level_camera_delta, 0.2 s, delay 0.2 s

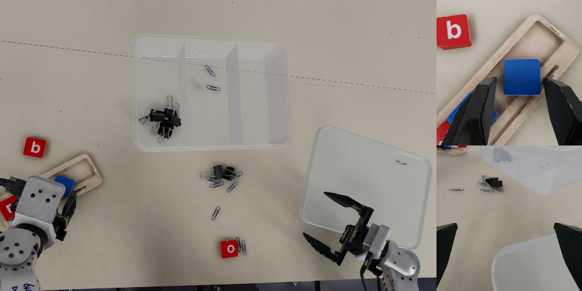R 355 645 -51, -84 20 51, 52 -1 85, 82. L -97 678 -6, 23 77 60, 94 -2 -34, 40. Camera 700, 25 96 11, 97 -25 0

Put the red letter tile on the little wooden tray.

R500500500 L497500500500500502499
